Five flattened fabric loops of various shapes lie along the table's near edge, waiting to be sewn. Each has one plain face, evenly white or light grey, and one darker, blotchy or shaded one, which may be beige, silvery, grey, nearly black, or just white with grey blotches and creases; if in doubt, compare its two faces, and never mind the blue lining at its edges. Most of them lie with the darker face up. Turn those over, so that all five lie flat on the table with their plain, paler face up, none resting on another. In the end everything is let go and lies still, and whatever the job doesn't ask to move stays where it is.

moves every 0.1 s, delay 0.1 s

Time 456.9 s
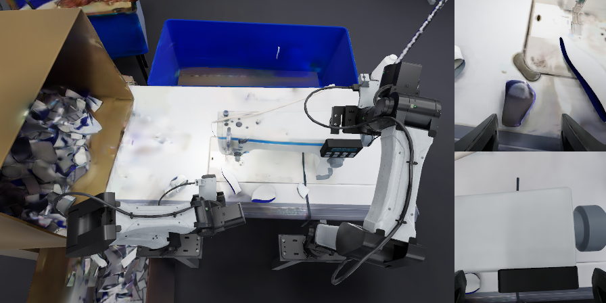C561 R584646351503586550600499494098 L485710325495569572599496510051

L492498501502500504500
L495499500
hold
hold
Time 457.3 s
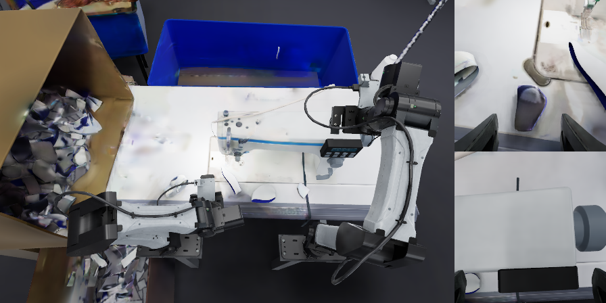C561 R584646351503586550600499494098 L483710325491567574599501511051

hold
hold
hold
hold
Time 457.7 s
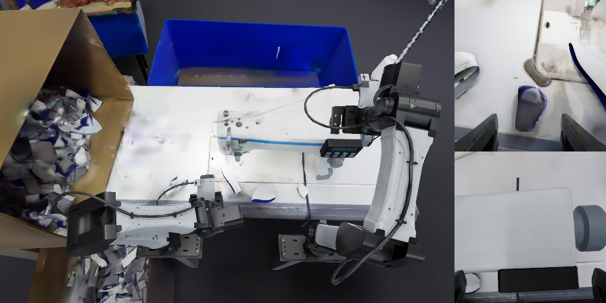C561 R584646351503586550600499494098 L483709325492567574599501510051

hold
L500502500
L500516503499503500500
L500529507499507500500
L502534507499507500500
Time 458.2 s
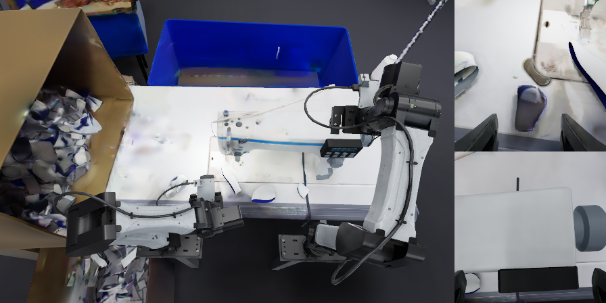C561 R584646351503586550600499494098 L482711325492567574600502509051

L508529507499506498500
L516520505499505495500
L515518504499504495500
L512514502499503495500
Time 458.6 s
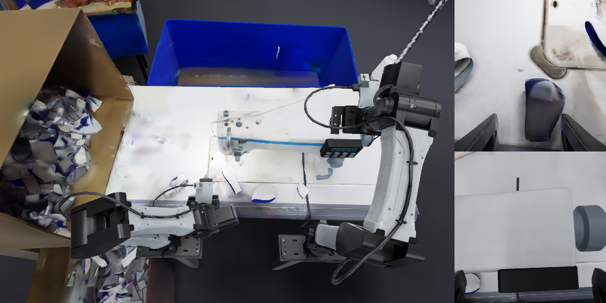C561 R584646351503586550600499494098 L480720327493567574600505505051

L509512502499502496500
L508509501498501496500
L506507501498501497500
L505506500498500498500
